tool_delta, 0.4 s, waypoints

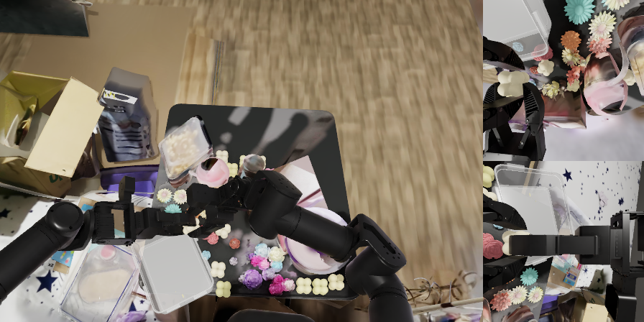R -130 991 351, -64 75 -13, -20 0 98, 44. L -137 995 352, 80 57 17, 56 -82 12, 44. Camera 1137, 0 87 49, 100 -1 0

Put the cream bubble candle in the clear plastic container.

R500500500500500500518 L499501500500500499484
